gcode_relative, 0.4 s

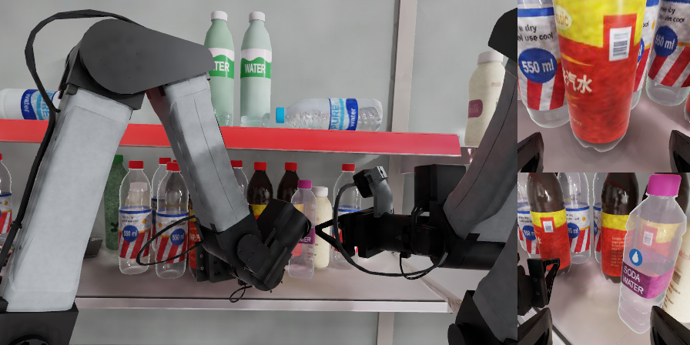R 295 -129 146, 71 69 -13, 70 -72 -1, 65. L 337 80 78, 86 48 -19, 48 -87 1, 81. Camera -252 -1 297, 99 1 -10, 2 -100 2

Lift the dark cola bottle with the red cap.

T1 G91 G1 X0.0 Y0.0 Z-0.1 A0.0 B0.0 C0.0 S64.1
T2 G91 G1 X12.1 Y7.6 Z-6.2 A1.0 B-1.6 C3.9 S80.3
